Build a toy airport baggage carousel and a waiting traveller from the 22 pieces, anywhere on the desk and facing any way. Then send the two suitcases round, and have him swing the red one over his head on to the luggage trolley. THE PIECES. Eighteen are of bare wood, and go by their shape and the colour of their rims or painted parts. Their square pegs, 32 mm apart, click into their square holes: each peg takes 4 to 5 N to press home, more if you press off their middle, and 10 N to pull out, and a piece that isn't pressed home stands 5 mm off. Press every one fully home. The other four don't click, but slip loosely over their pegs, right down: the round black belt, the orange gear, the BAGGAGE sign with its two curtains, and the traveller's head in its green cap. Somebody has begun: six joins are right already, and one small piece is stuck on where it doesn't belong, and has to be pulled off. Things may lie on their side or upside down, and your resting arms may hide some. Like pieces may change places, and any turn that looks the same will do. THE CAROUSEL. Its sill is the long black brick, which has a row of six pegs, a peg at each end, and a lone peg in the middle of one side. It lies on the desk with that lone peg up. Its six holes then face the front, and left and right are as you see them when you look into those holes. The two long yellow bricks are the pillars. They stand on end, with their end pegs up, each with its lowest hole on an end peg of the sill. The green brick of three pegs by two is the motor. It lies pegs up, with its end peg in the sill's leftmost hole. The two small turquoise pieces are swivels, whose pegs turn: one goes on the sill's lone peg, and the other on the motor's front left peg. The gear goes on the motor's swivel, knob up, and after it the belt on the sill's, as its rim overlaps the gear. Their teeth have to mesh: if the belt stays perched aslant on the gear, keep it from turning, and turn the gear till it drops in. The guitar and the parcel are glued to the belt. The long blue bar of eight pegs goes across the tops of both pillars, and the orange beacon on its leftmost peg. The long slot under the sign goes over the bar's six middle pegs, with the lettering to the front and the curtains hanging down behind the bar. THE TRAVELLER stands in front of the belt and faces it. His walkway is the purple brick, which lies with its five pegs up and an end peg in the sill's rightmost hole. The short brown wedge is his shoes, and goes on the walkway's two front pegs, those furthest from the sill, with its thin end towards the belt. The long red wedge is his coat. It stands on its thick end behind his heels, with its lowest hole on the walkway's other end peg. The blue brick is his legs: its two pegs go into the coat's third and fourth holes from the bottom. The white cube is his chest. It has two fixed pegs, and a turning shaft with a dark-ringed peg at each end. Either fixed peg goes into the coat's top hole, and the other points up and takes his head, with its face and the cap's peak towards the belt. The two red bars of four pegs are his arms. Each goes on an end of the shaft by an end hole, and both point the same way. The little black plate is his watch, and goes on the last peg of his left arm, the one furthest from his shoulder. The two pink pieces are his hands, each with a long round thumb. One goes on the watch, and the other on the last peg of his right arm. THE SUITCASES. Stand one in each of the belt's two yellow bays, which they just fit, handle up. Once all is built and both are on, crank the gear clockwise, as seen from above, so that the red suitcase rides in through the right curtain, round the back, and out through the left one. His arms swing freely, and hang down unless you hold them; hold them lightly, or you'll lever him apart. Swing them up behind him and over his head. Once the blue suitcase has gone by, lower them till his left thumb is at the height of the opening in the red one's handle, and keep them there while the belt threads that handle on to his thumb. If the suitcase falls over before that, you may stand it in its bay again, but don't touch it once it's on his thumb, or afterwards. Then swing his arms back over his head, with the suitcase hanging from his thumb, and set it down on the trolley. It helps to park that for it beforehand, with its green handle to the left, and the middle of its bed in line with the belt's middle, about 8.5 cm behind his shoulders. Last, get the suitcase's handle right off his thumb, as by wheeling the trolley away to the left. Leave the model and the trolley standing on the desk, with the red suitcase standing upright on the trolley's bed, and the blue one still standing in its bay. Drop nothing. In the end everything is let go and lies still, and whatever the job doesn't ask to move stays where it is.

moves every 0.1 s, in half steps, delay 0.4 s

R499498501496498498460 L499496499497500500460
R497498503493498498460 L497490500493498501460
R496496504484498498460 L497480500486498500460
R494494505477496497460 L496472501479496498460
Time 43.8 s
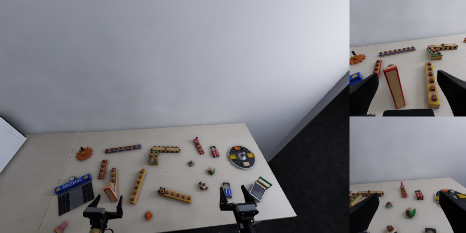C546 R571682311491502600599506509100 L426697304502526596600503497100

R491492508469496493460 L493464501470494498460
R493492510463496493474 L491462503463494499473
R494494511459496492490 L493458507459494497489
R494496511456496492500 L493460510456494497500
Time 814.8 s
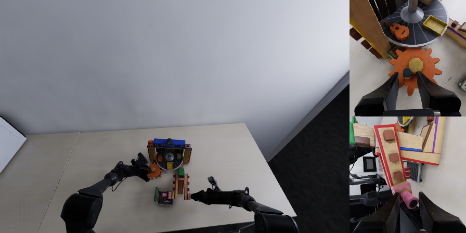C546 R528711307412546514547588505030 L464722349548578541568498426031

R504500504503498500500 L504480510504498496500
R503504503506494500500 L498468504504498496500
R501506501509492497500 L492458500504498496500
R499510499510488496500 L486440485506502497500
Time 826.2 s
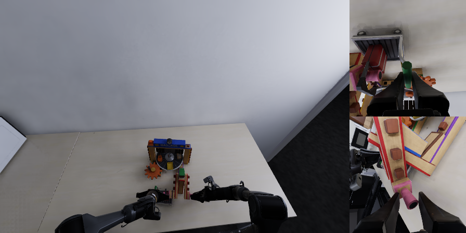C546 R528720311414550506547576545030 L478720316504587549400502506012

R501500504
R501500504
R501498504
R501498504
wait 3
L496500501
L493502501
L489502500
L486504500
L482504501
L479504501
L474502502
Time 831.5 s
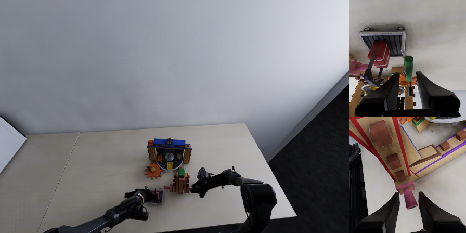C546 R530727323424565494532546582030 L464715314507586551400505506029

R502512523503496497500 L454456557514472503500
R501510516 L462468544511478503500
R502508511 L463472540510482505500
R501508507500496497500 L464474537510482505500
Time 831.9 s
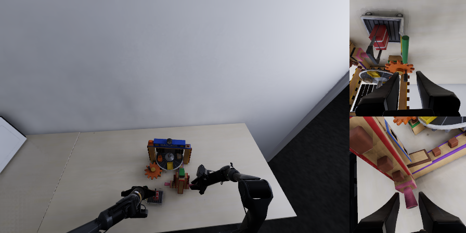C546 R530729328425566493530543586030 L461706318504583556400507496029

R501508504 L465476536510484505500
R501506501 L469480529507486504500
R501506499 L478490518503490506500
R500506497 L486496511501494507500
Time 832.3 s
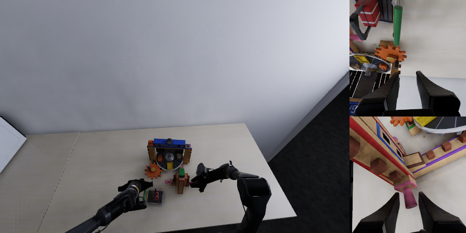C546 R530729331425566494529541587030 L456700325498579562401509486029

R500506497497500500509 L489502505498496507500
R499508499497500500509 L490504504498498507500
R499508499499500499505 L491504503498498507500
R500506500 L493504501498498507500
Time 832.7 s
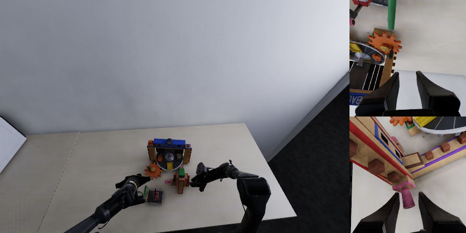C546 R530729331426566493528541587030 L453697329496577564402511481029

R500506500 L493506501498498507500
R500506500 L491504503498498507500
R508498500 L491504503498498507500
R518490502 L494504503498498507500
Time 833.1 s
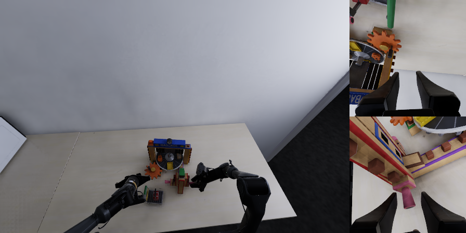C546 R530729331425566493528541587039 L453697329495576564403511480029

R534474504 L494506503498500507500
R545460507 L494504503498500507500
R552450523501508499500 L493506501498498507500
R551448537499518499500 L491506503498498507500
R537462534499516499500 L491506503498498507500
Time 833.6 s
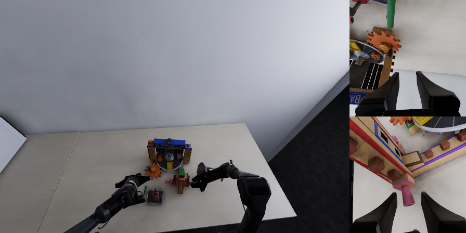C546 R532728331425566492529542586039 L453697329495576564403511480029

R530464543497524497500 L493506501498500507500
R528462556497530497500 L493506501497500508500
R521470546499526496500 L493506501497500508500
R523466550497530497500 L493506501497498508500
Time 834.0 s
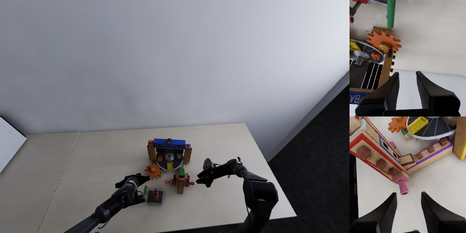C546 R540720336425566498535542584039 L453697329495576564403511480029

R522464556499532499500 L493506501498498507500
R521472549499528499500 L493506501498500507500
R521472549501528499500 L491506503498500507500
R520472547501526499500 L493506501498500507500
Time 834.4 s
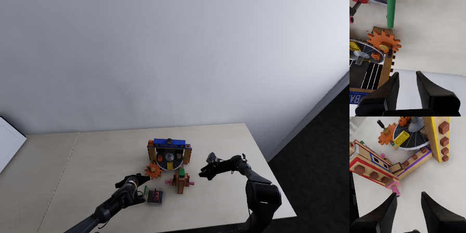C546 R543715343426567506545544577039 L453697329495576564403511480029

R520470547503526500500 L493506501498498507500
R517472544503524500500 L493506501498498507500
R516476537503522500500 L492506500497500508500
R515480533503520500500 L490506501497500508500
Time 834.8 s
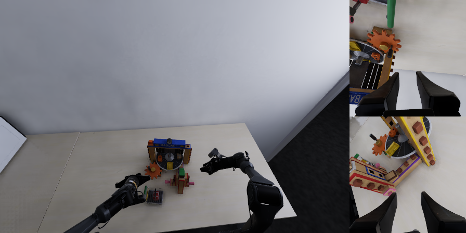C546 R546711349427567513555546569039 L453697329495576564403511480029

R512482530503518500500 L493506501497500508500
R509486524504514499500 L493506501498498507500
R509486524506512500500 L493506501498498507500
R511484526506512500500 L493506501498498507500
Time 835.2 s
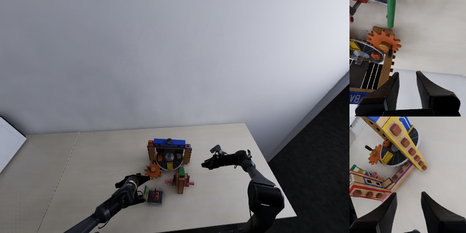C546 R548708353428567519561547563039 L453697329495576564403511480029

R512482527506514500500 L493506501498498507500
R509484524504512499500 L493506501498500507500
R508490520504510499500 L493506501498500507500
R507492519504508499500 L493506501498500507500
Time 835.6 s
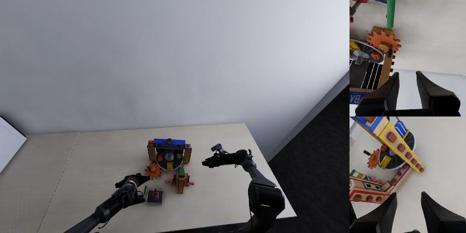C546 R549706355429566522563548561039 L453697329495576564403511480029

R507494516504508499500 L492506500497500508500
R507494516506506497500 L492506500497500508500
R505494514506506497500 L492506500497500508500
R505496514506506497500 L493506501498500507500
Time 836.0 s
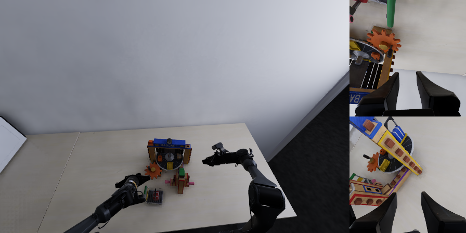C546 R550705356429566524565549559039 L453697329495576564403511480029

R505496514506506497500 L493506501498498507500
R505494514506506497500 L493506501498498507500
R505494514504506499500 L492506500498498507500
R505494514504506499500 L493506501498498507500
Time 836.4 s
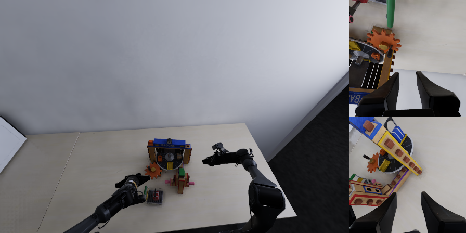C546 R550705356429566524565549559039 L453697329495576565403511480029

R505496514504506499500 L493506501498498507500
R505496511504506499500 L493506501497500508500
R505496511506506497500 L493506501497500508500
R504496513506506497500 L493506501498500507500
R504496513504506499500 L493506501498500507500
R505496511504506499500 L494506500498500507500
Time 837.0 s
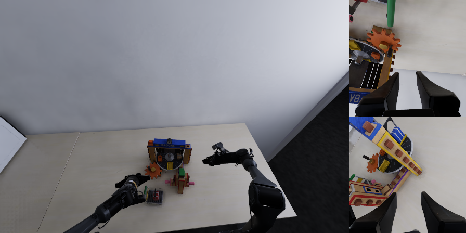C546 R550705357429566525565548558039 L453697329495576565403511479029

R505496511504506499500 L492508500497500508500
R505496511504504499500 L492508500497500508500
R505496511504504499500 L492506500497498508500
R504496513504504499500 L493506498497498508500
R502496511504504499500 L493506501498500507500
R502496511504504499500 L493506501498500507500
R502498511504504499500 L493506501498500507500
R504498510504504499500 L494506500498500507500
R504498510504504499500 L494506500498500507500
R502498511504504499500 L486516505500498508500
R504498510504504499500 L476526509501496510500
R504498510504504499500 L461548514503492509500
R502498511504504499500 L447566517504490510500
R504498510504504499500 L446578510500492508500
R504498510504504499500 L452576501498496507500
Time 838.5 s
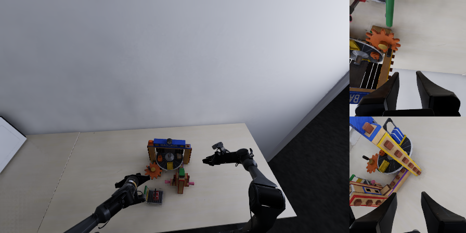C546 R550705357429566525565548558039 L452698330494576565403510479029

R504498510504504499500 L461568496497500506500
R504498510504504499500 L475548496
R504498510504504499500 L479542492496500504500
R504498510504504499500 L482538490494500503500
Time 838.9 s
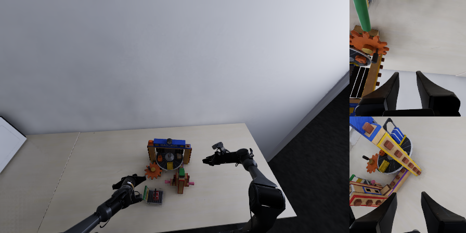C546 R550705357429566525565548558039 L444708331489574566404508474029

R503498509 L482540487493500504500
R501498504 L485536487493502504500
L486532488494502505500
L489524491494502505500
